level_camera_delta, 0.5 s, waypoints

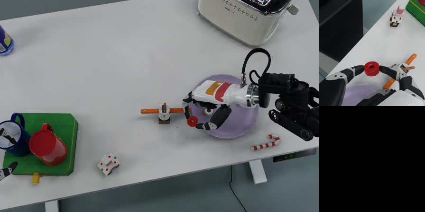R 82 811 282, -49 75 -45, -74 -9 66, 25, tips -8 108 204, -9 157 208, -16 119 145, -37 124 145, -55 128 144. L -337 764 188, 62 78 6, 1 -8 100, 44, tips -16 112 185, -12 183 187, 1 134 131, 21 141 129, 39 150 128. Camera 948, 0 93 37, 100 0 0

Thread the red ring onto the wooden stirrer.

R470492515469526520475t500500500i500500500m500500500 L500500500500500499506t500501500i500500500
